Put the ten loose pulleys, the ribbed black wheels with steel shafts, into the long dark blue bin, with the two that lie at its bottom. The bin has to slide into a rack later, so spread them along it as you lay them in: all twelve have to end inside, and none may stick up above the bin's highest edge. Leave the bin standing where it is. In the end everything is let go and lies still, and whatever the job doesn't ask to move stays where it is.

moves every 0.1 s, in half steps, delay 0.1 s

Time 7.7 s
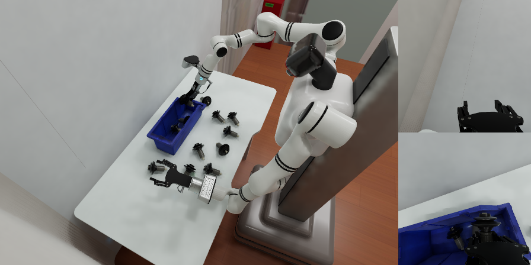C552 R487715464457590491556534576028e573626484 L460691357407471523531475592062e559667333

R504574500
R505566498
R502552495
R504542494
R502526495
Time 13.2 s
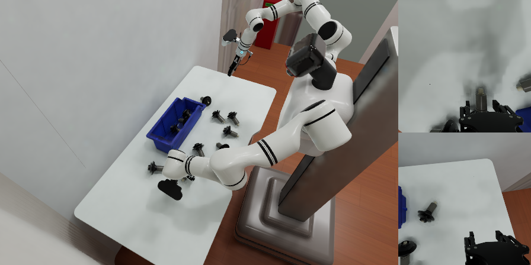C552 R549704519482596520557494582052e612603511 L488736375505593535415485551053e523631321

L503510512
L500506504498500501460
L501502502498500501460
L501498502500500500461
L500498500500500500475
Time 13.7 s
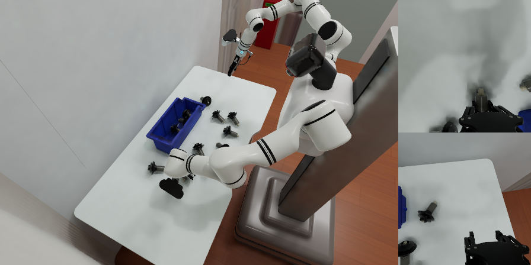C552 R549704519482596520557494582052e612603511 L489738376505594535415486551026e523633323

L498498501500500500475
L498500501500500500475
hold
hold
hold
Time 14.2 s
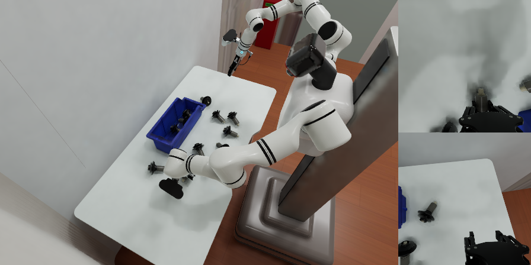C552 R549704519482596520557494582052e612603511 L489738376505594535415486551026e523631322

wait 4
L500482500
L500464500
L492428508
L486402517
L474390540501522517490
L470392555500540529490
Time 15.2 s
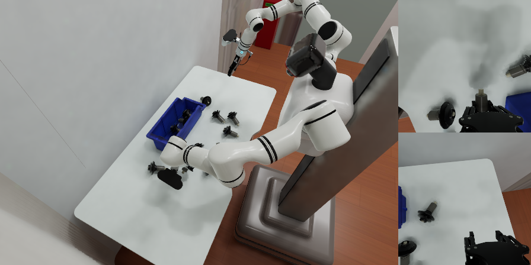C552 R549704519482596520557494582052e612603511 L488722380505594535417485553026e520623321

L466398572499554538490
L463404580497564543490
L464418591495566544490
L461428600493566544490
L464460612489568544490
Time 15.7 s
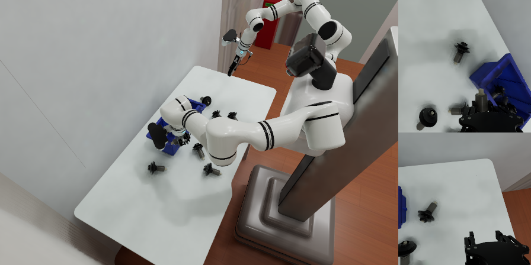C552 R549704519482596520557494582052e612603511 L480699400491594533464466587026e516610329

L463486619486566543490
L471504613488558536490
L476510603488552532490
L485514570489534520490
L495510548494520511490
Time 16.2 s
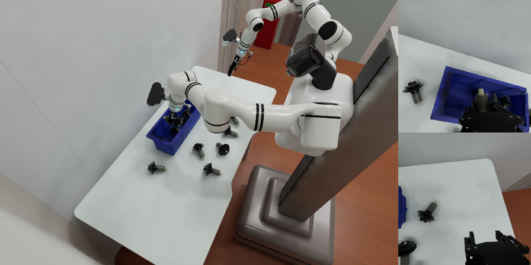C552 R549704519482596520557494582052e612603511 L471697426476592531525475593026e515610352

L497506519498510505490
L498502505
hold
hold
hold
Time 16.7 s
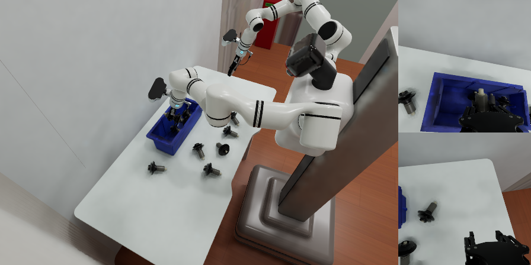C552 R549704519482596520557494582052e612603511 L470698430475592531532477592026e516614358

hold
L493520499506500499490
L489540500512502497490
L493576494513500494490
L498598496513500494490
L507598497506500493490
L509586500
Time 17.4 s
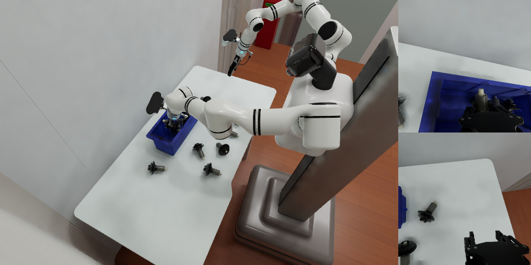C552 R549704519482596520557494582052e612603511 L467715429478589540533468589026e518624357

L510566507
L511556504
L508536503
L509522505
L503506507503500501514
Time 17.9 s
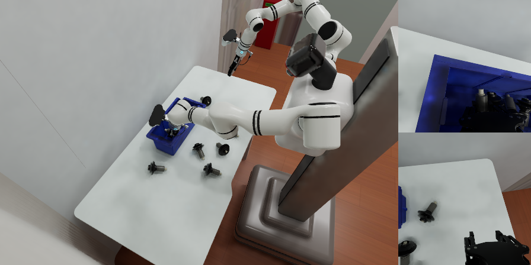C552 R549704519482596520557494582052e612603511 L468727429479589540532467589026e523632363

L502500504501500502511
L499500498498500501509
L498502496
hold
hold
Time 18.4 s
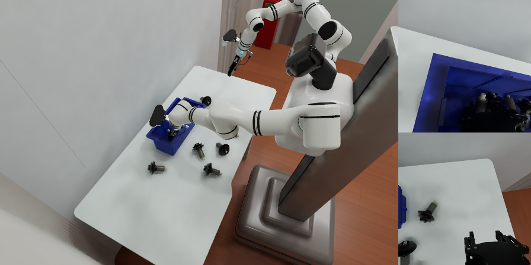C552 R549704519482596520557494582052e612603511 L468727430478589541532467589036e523632363

hold
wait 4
L498482495
L498464490
L494422481492512501500
L495390478483524501500
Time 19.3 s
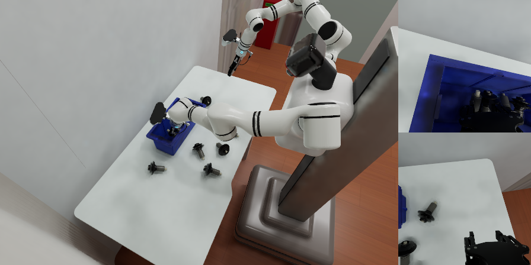C552 R549704519482596520557494582052e612603511 L471721428481590539535469588036e520627360

L529386483477538502516
L574400480471550500516
L603436470470556496510
L610460467472556495500
L619506467474554492500
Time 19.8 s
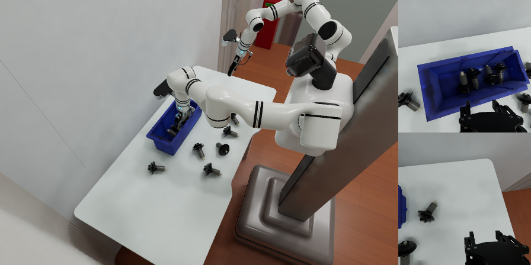C552 R549704519482596520557494582052e612603511 L491701422498598520571487569052e516613358

L618534474478548490500
L614564476488526492500
L606576483498508496500
L590578480
L579570487
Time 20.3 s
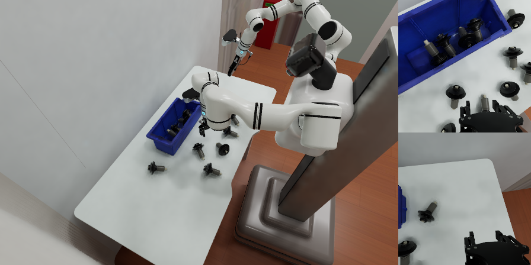C552 R549704519482596520557494582052e612603511 L518715416505599510583490555052e516616358

L556548493
L537528495
L513512499
L504506498
L498502501
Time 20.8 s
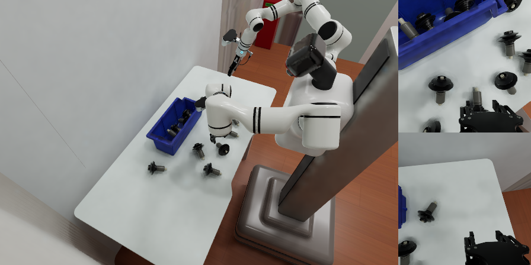C552 R549704519482596520557494582052e612603511 L527722415506599511584489554052e517621357

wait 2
L501518502501502502500
L503534501
L509552500500504500500
L510562502
L514556498
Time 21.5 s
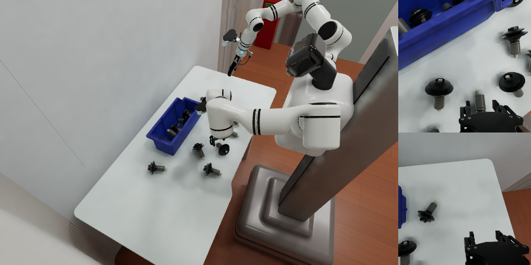C552 R549704519482596520557494582052e612603511 L527730415505599511585490552052e519625358

L515544495
L509528496
L505518498
L502508499500502500460
L502504499500502500460
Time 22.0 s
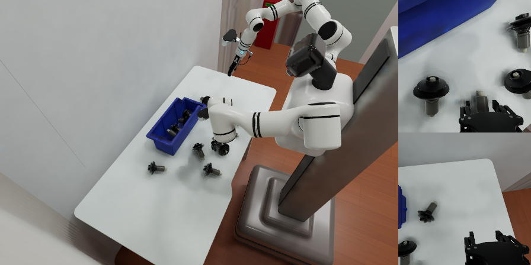C552 R549704519482596520557494582052e612603511 L529739415505599511585490551039e521631359

L500502500500500500462
L500502500500500500475
L500500500500500500475
L500500500498500501475
hold
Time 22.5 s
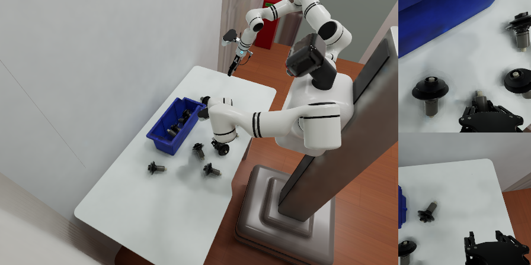C552 R549704519482596520557494582052e612603511 L529739415505599511585490551026e521631359

Le503508497
Le502508495
hold
hold
hold
